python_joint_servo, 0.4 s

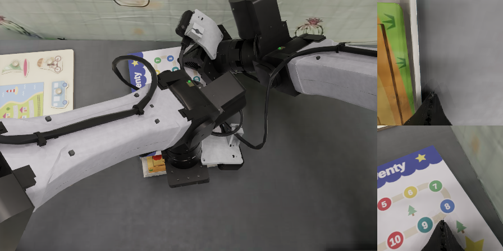R joints 31 119 69 5 -33 -24, 386 29 46, 24 76 -60, 94 -34 -6, 0. L joints -53 114 75 -57 12 28, 172 26 13, -23 -5 -97, -96 -16 23, 0. Camera 80 24 620, 29 -1 -96, -1 -100 0
right.servo_j([0.544, 2.077, 1.205, 0.093, -0.568, -0.412])
right.gripper.move(0.000)
left.servo_j([-0.924, 1.989, 1.307, -0.986, 0.209, 0.487])
left.gripper.move(0.000)

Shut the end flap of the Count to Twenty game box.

right.servo_j([0.535, 2.113, 1.196, 0.048, -0.568, -0.417])
left.servo_j([-0.886, 2.051, 1.391, -1.094, 0.286, 0.540])
